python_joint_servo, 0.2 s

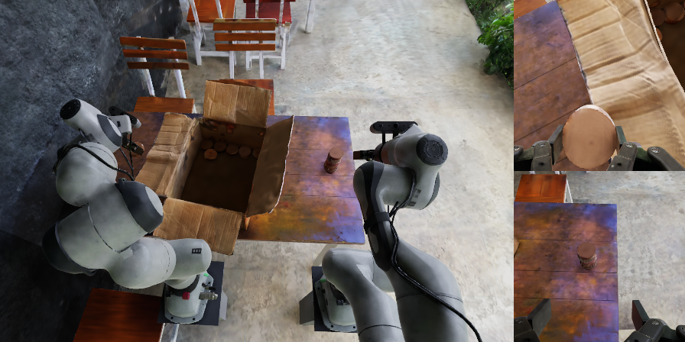R joints -5 -64 -5 -161 -1 126 -10, 356 -338 399, 50 -1 -87, 3 -100 3, 87. L joints 10 -14 23 -140 -11 134 68, 438 526 258, 25 -13 -96, -47 -88 0, 58. Camera -188 20 1242, 49 2 -87, 5 -100 0
right.servo_j([-0.086, -1.114, -0.093, -2.810, -0.026, 2.202, -0.171])
right.gripper.move(0.087)
left.servo_j([0.170, -0.245, 0.410, -2.437, -0.194, 2.338, 1.185])
left.gripper.move(0.058)

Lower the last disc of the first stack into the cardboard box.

left.servo_j([0.164, -0.350, 0.331, -2.520, -0.142, 2.335, 1.065])
left.gripper.move(0.040)
